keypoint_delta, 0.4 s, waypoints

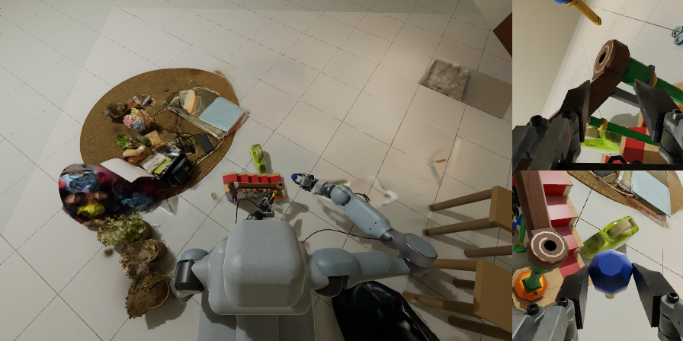R 248 1119 456, -60 57 55, 26 -52 82, 39. L 124 1202 370, 57 18 80, 32 85 -41, 38. Camera 1453, 2 91 41, 100 -2 0

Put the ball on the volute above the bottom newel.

R435463495522489533517545467 L500500500502504498499497501
